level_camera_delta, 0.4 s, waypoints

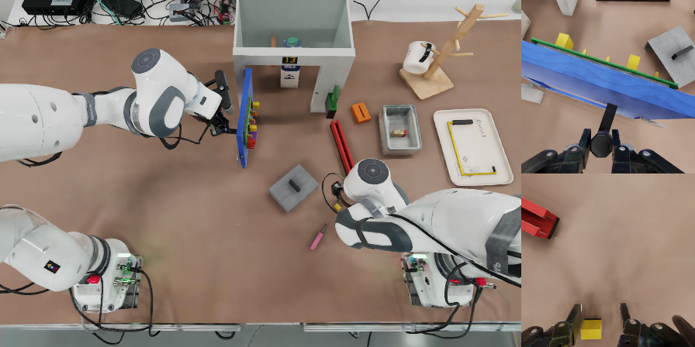R 275 1018 267, 5 100 3, 65 -1 -76, 43. L -116 832 470, 36 93 9, 24 0 -97, 23. Camera 1043, -1 94 35, 100 1 0

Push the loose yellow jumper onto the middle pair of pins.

R479502498497500506499 L500500500500500500477
